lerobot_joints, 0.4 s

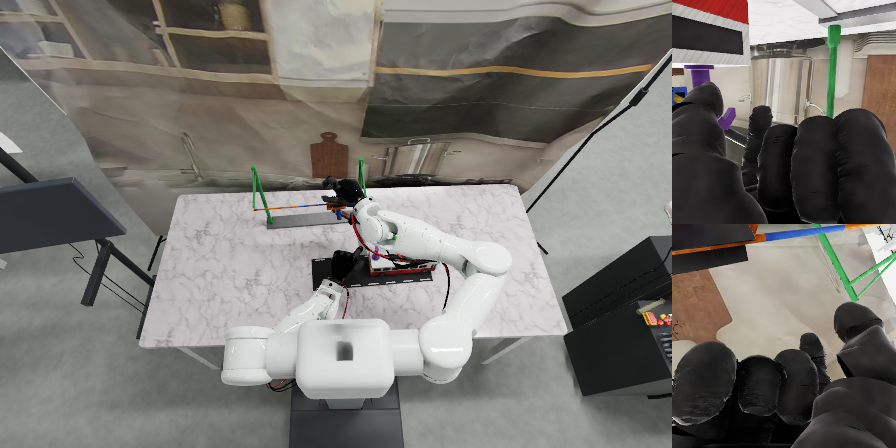R joints -9 -49 0 -106 25 29 -22, 543 51 401, 9 93 -35, -99 6 -8, 26, tips 2 -144 198, -7 -165 188, -12 -132 120, 20 -127 119, 24 -145 107. L joints 82 -72 -36 -82 67 21 34, 439 -74 119, 37 -81 -45, 87 12 49, 31, tips -16 138 209, -8 171 195, -15 134 118, 3 130 110, 11 131 104. Camera -185 2 1382, 52 1 -85, -2 -100 -2
{"right_j1.pos": -9.0, "right_j2.pos": -49.3, "right_j3.pos": -0.2, "right_j4.pos": -105.5, "right_j5.pos": 25.1, "right_j6.pos": 28.5, "right_j7.pos": -22.2, "right_grip.pos": 26, "right_thumb_x.pos": 1.6, "right_thumb_y.pos": -144.0, "right_thumb_z.pos": 197.7, "right_index_x.pos": -7.0, "right_index_y.pos": -165.1, "right_index_z.pos": 187.6, "right_middle_x.pos": -11.7, "right_middle_y.pos": -132.1, "right_middle_z.pos": 120.2, "right_ring_x.pos": 20.0, "right_ring_y.pos": -127.1, "right_ring_z.pos": 119.3, "right_little_x.pos": 24.1, "right_little_y.pos": -144.6, "right_little_z.pos": 107.2, "left_j1.pos": 82.4, "left_j2.pos": -72.0, "left_j3.pos": -35.9, "left_j4.pos": -82.1, "left_j5.pos": 66.8, "left_j6.pos": 20.6, "left_j7.pos": 34.3, "left_grip.pos": 33, "left_thumb_x.pos": -15.8, "left_thumb_y.pos": 137.5, "left_thumb_z.pos": 209.4, "left_index_x.pos": -8.4, "left_index_y.pos": 170.7, "left_index_z.pos": 194.8, "left_middle_x.pos": -14.8, "left_middle_y.pos": 134.4, "left_middle_z.pos": 118.0, "left_ring_x.pos": 3.4, "left_ring_y.pos": 130.2, "left_ring_z.pos": 109.6, "left_little_x.pos": 11.1, "left_little_y.pos": 131.3, "left_little_z.pos": 104.3}

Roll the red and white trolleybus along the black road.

{"right_j1.pos": -9.0, "right_j2.pos": -49.3, "right_j3.pos": -0.2, "right_j4.pos": -105.5, "right_j5.pos": 25.1, "right_j6.pos": 28.5, "right_j7.pos": -22.2, "right_grip.pos": 28, "right_thumb_x.pos": 1.7, "right_thumb_y.pos": -144.0, "right_thumb_z.pos": 197.7, "right_index_x.pos": -6.7, "right_index_y.pos": -164.3, "right_index_z.pos": 187.1, "right_middle_x.pos": -11.7, "right_middle_y.pos": -132.1, "right_middle_z.pos": 120.2, "right_ring_x.pos": 20.0, "right_ring_y.pos": -127.1, "right_ring_z.pos": 119.4, "right_little_x.pos": 24.1, "right_little_y.pos": -144.6, "right_little_z.pos": 107.1, "left_j1.pos": 80.6, "left_j2.pos": -55.3, "left_j3.pos": -33.0, "left_j4.pos": -106.6, "left_j5.pos": 75.4, "left_j6.pos": 19.7, "left_j7.pos": 18.9, "left_grip.pos": 52, "left_thumb_x.pos": -24.7, "left_thumb_y.pos": 128.9, "left_thumb_z.pos": 212.6, "left_index_x.pos": -15.4, "left_index_y.pos": 180.0, "left_index_z.pos": 198.9, "left_middle_x.pos": -14.8, "left_middle_y.pos": 134.4, "left_middle_z.pos": 118.0, "left_ring_x.pos": 3.3, "left_ring_y.pos": 130.2, "left_ring_z.pos": 109.5, "left_little_x.pos": 11.1, "left_little_y.pos": 131.3, "left_little_z.pos": 104.3}
